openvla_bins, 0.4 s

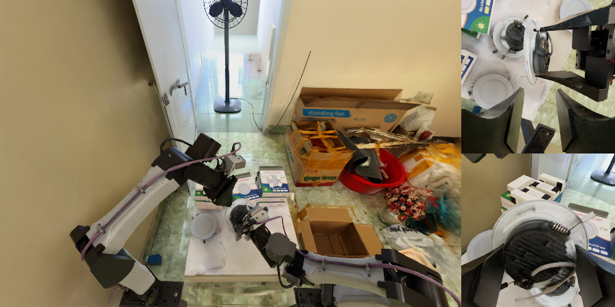R 38 225 669, -54 -60 59, 84 -43 32, 77. L -13 151 606, 64 46 61, 45 42 -79, 39. Camera 837, 0 -69 -72

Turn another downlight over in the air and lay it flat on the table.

128 128 129 127 128 127 179 128 128 128 127 127 129 113
